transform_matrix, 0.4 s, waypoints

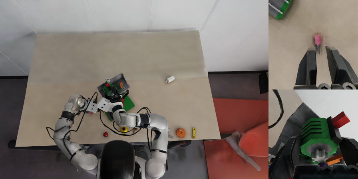R 352 86 263, 86 41 -29, 49 -54 69, 52. L 308 231 48, -4 -18 -98, -96 26 0, 15. Camera 26 -43 1092, 38 1 -92, 4 -100 1
right matrix: -0.132 0.487 0.863 0.352 0.736 -0.536 0.415 0.086 0.664 0.690 -0.288 0.263; gripper: 0.052
left matrix: -0.260 -0.965 -0.044 0.308 -0.948 0.264 -0.178 0.231 0.183 -0.004 -0.983 0.048; gripper: 0.015

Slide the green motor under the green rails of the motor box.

right matrix: -0.091 0.446 0.890 0.359 0.742 -0.566 0.360 0.077 0.664 0.693 -0.279 0.264; gripper: 0.012
left gripper: 0.016
